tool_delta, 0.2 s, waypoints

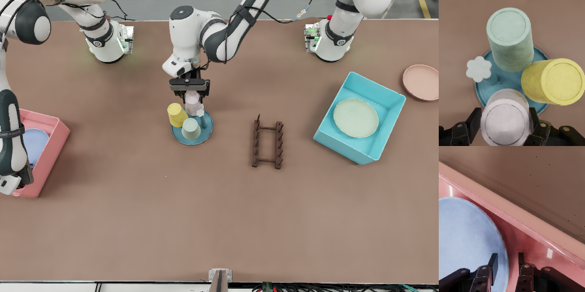R -779 1006 271, -9 94 34, 24 35 -91, 28. L -119 907 525, -1 96 -27, -100 -1 0, 61. Camera 1032, -1 94 34, 100 2 0

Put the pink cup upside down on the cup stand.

R500500499500500500498 L499501500500500500465
